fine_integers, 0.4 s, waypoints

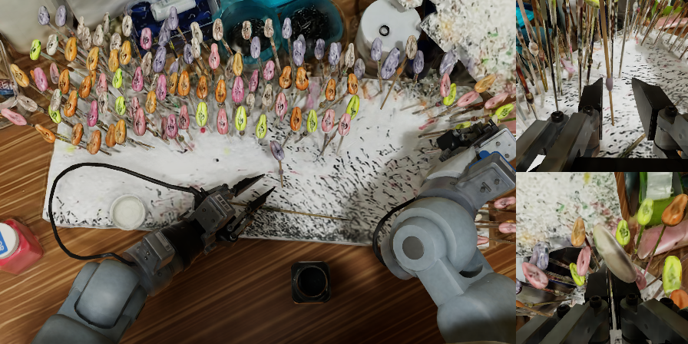R 407 -324 230, 63 -47 -62, -74 -61 -28, 3. L 363 -5 153, 54 -77 -32, -82 -58 0, 25. Camera 112 26 1210, 25 -2 -97, -8 -100 0
40674,-32440,22985,23834,-13194,13026,286,36272,-491,15293,19486,-10151,13940,2455

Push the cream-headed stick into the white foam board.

37300,-23152,24627,26984,-7170,13397,0,32802,-5604,17421,19451,-10140,13929,2508
